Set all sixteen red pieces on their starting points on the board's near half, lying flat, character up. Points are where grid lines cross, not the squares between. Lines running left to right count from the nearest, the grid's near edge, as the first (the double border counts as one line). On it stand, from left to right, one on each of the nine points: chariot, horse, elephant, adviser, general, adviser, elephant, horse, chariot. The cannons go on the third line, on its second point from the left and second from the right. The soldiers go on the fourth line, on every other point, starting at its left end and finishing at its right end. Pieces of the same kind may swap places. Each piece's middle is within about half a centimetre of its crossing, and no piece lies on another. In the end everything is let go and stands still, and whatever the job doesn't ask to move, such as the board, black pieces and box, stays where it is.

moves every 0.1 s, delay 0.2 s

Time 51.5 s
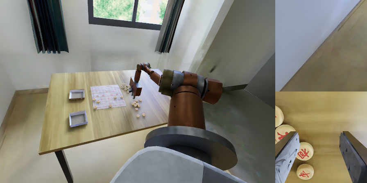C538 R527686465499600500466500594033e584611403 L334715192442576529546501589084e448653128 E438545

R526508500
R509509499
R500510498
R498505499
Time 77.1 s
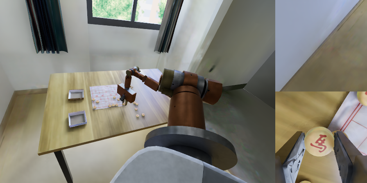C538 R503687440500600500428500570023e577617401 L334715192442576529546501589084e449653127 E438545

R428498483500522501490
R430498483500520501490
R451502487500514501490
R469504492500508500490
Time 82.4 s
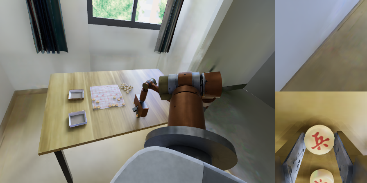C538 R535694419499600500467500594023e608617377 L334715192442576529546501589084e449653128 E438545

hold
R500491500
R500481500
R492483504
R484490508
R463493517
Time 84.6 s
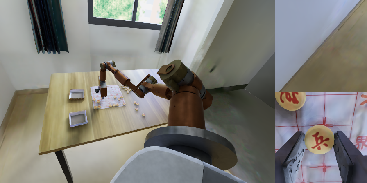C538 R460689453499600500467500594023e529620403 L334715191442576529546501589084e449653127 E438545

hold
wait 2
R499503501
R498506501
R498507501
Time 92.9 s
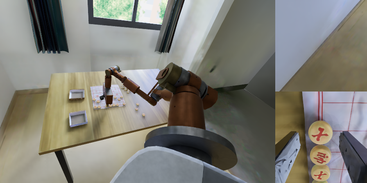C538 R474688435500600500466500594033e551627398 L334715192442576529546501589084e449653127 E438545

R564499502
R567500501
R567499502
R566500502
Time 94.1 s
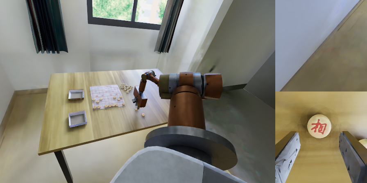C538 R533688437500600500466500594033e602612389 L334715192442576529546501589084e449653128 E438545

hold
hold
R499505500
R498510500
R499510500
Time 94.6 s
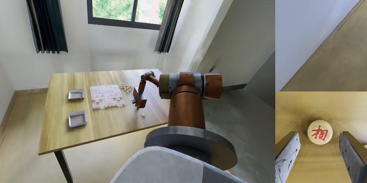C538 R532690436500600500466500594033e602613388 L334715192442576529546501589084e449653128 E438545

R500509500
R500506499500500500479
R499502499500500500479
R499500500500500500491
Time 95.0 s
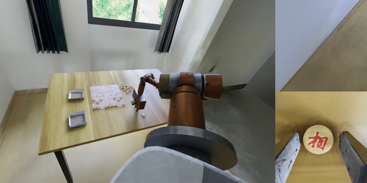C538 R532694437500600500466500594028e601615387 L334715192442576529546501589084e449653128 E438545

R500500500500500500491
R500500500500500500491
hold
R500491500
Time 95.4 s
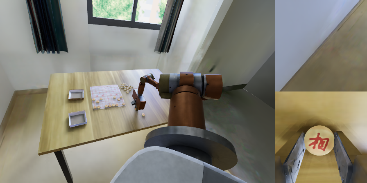C538 R532694436500600500466500594022e601615388 L334715192442576529546501589084e449653128 E438545

R500481500
R492484500
R483489500
R462492498
R444495497
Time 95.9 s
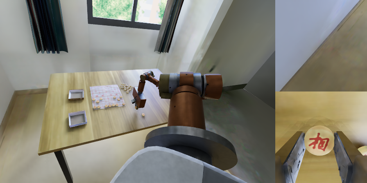C538 R531689436501600500467500594022e599614390 L334715192442576529546501589084e449653128 E438545

R434497496
R429496497
R431496497
R429497496
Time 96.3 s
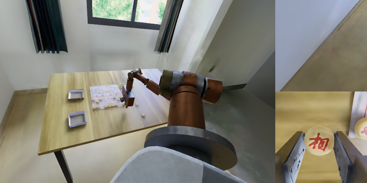C538 R507687435500600500466500594022e581621395 L334715192442576529546501589084e449653127 E438545

R433498496
R436498496
R453500497
R472504498
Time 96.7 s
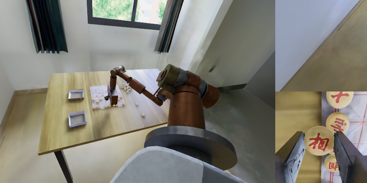C538 R479686433500600500466500594022e556626398 L334715191442576529546501589084e449653127 E438545

R485507499
R492507500
R496505500
R498502500
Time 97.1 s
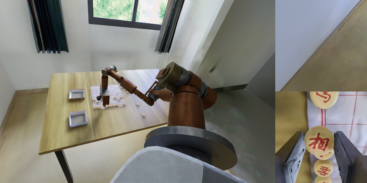C538 R468689432500600500466500594022e544627397 L334715191442576529546501589084e449653127 E438545

hold
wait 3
R498504501
R496508502
R496508501
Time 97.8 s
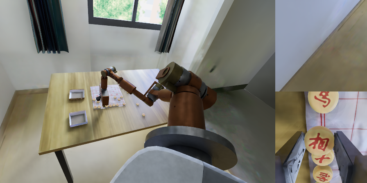C538 R467690432500600500466500594022e543628397 L334715191442576529546501589084e449653127 E438545

R498508501
R499505501500500500514
R499502500500500500510
hold
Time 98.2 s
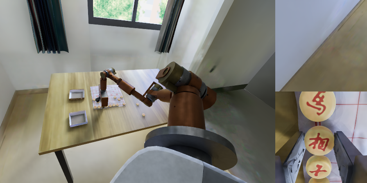C538 R466693433500600500466500594027e542628396 L334715191442576529546501589084e449653127 E438545

hold
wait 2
R500491500
R500481500
R510484499
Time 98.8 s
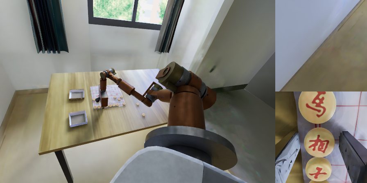C538 R466693432500600500466500594032e542628396 L334715191442576529546501589084e449653127 E438545

R518489499
R539494497
R559496494
R571498494
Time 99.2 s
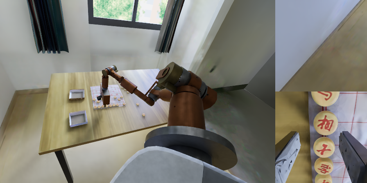C538 R471687432500600500466500594032e548627397 L334715191442576529546501589084e449653127 E438545

R574501493
R573500493
R574500492
R573500492
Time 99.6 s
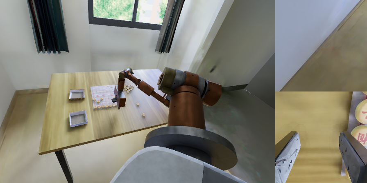C538 R499686429500600500466500594032e576624394 L334715192442576529546501589084e449653128 E438545

R572500492
R570501492
R567502492
R548505494
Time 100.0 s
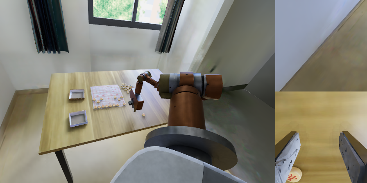C538 R529686427500600500466500594032e603614386 L334715192442576529546501589084e448653128 E438545

R530507496
R511508498
R501510497
R498506499
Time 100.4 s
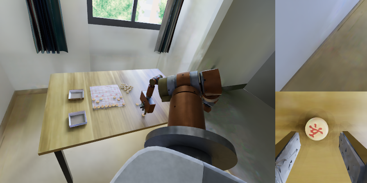C538 R547688425500600500466500594032e616608378 L334715192442576529546501589084e449653128 E438545

hold
hold
hold
R500505500
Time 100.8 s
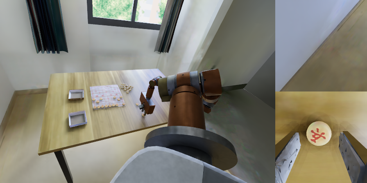C538 R546689424500600500466500594032e616609377 L334715192442576529546501589084e449653128 E438545

R500510499
R500510499
R500508500
R500505500500500500480
R499503500500500500480
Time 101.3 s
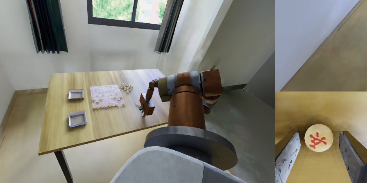C538 R546693424500600500466500594032e615610376 L334715192442576529546501589084e449653128 E438545

R499501500500500500490
R500500500500500500490
R500500500500500501490
hold
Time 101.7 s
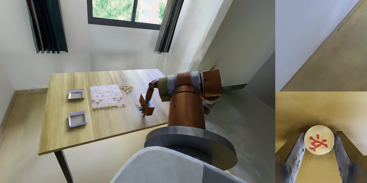C538 R546694424500600500466500594023e615610376 L334715192442576529546501589084e449653128 E438545

hold
hold
hold
R500491500
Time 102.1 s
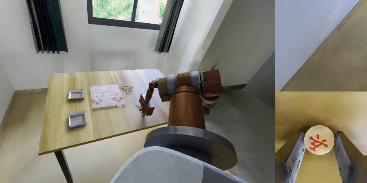C538 R546694424499600501466499594023e615610376 L334715192442576529546501589084e449653128 E438545

R500481500
R493484504
R484488509
R464492517
R448495525
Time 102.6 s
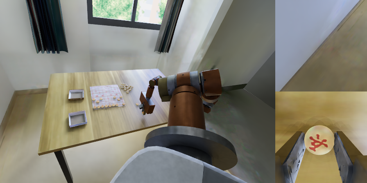C538 R545689425500600500466500594023e614609379 L334715192442576529546501589084e449653128 E438545

R438495531
R436496531
R436496531
R434496530
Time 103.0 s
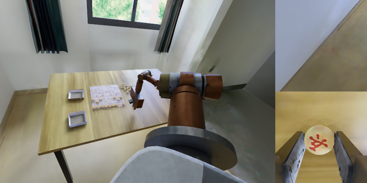C538 R523687435500600500466500594023e596615391 L334715192442576529546501589084e449653127 E438545

R433496530
R435496530
R438497529
R441498528
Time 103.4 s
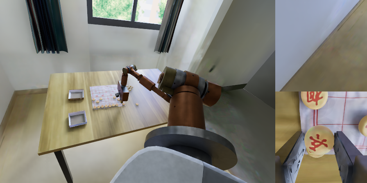C538 R497687447500600500466500594023e568619402 L334715191442576529546501589084e449653127 E438545

R458500519
R474503511
R485505505
R491506501
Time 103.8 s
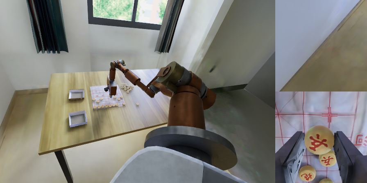C538 R476686458499600500466499594023e544618406 L334715191442576529546501589084e449653127 E438545

R496505500
R498503500
hold
hold
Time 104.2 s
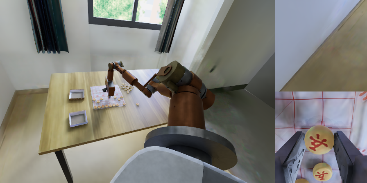C538 R473689458499600500466500594023e540618406 L334715191442576529546501589084e449653127 E438545

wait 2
R499503500
R498506500
R497508500
R498508501
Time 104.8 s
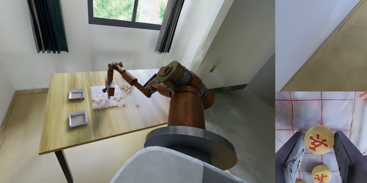C538 R473690458499600500466499594023e540619406 L334715191442576529546501589084e449653127 E438545

R499505501500500500514
R500503500500500500510
hold
hold
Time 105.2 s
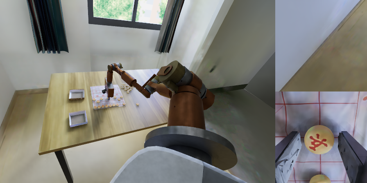C538 R472693459499600500466499594032e538619405 L334715191442576529546501589084e449653127 E438545

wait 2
R500490500
R500480500
R508483499
R516489499
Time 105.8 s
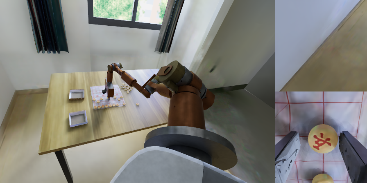C538 R473692458500600500466500594033e539619405 L334715191442576529546501589084e449653127 E438545

R537494497
R556497495
R565499494
R569499494
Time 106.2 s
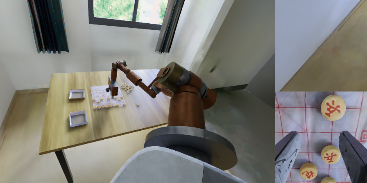C538 R483686457499600500466500594033e551618406 L334715191442576529546501589084e449653127 E438545

R572501493
R572502492
R569502493
R565501494
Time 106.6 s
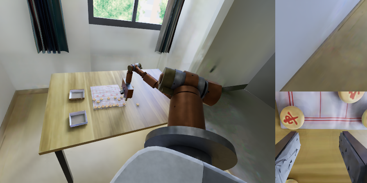C538 R511686455499600500466500594033e577615402 L334715192442576529546501589084e449653128 E438545

R545505495
R527508496
R510509497
R500510498
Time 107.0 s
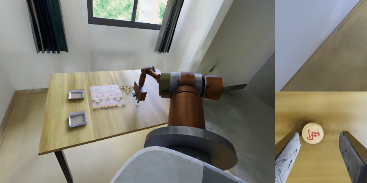C538 R534687453500600500467500594033e596609397 L334715192442576529546501589084e449653128 E438545

R497505499
hold
hold
hold
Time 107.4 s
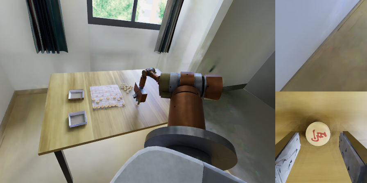C538 R534689452499600500466500594033e597610395 L334715192442576529546501589084e449653127 E438545

R501506500
R502511499
R501511498
R499509499
R499505500500500500480
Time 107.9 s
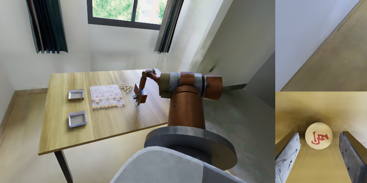C538 R534692452499600500466500594033e597611395 L334715192442576529546501589084e449653127 E438545

R499502500500500500480
R499501500500500500490
R500500500500500500491
R500500500500500500491
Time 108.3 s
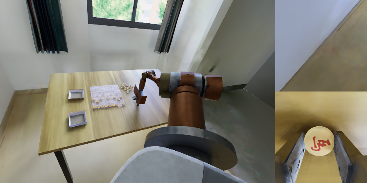C538 R534694452499600500466500594022e596612394 L334715192442576529546501589084e449653127 E438545

hold
R500490500
R500481500
R493483498
